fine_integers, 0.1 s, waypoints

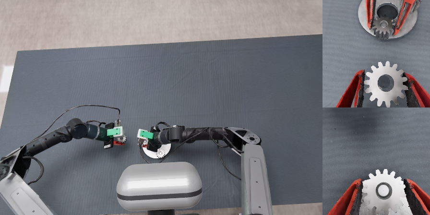R 400 58 32, 17 62 -77, 97 -25 1, 42. L 405 164 83, -2 -64 -77, -100 3 0, 42. Camera 75 -12 1193, 39 -1 -92, -7 -100 -2
39986,5799,3159,-20728,-16065,-7566,4170,40510,16413,8324,17893,-18495,6465,4188

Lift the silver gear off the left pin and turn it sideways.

40109,5788,4540,-20641,-16074,-7634,2590,40459,16390,8337,17918,-18460,6449,2556
